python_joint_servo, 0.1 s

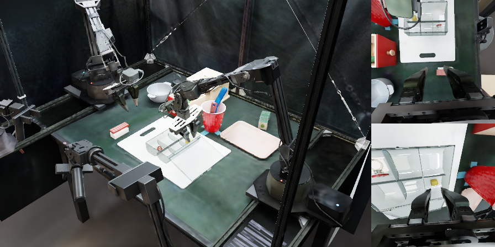R joints 6 19 10 -13 62 15, 0 -67 40, 18 -4 -98, 98 -3 18, 27. L joints -24 -21 47 18 39 -35, -81 173 123, 1 -47 -88, -100 -1 -1, 45. Camera -838 -773 891, 61 54 -58, 66 -75 0
right.servo_j([0.110, 0.326, 0.182, -0.228, 1.080, 0.258])
right.gripper.move(0.027)
left.servo_j([-0.426, -0.362, 0.819, 0.322, 0.689, -0.615])
left.gripper.move(0.045)

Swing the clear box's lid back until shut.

right.servo_j([0.180, 0.243, 0.168, -0.282, 1.149, 0.332])
right.gripper.move(0.026)
left.gripper.move(0.046)
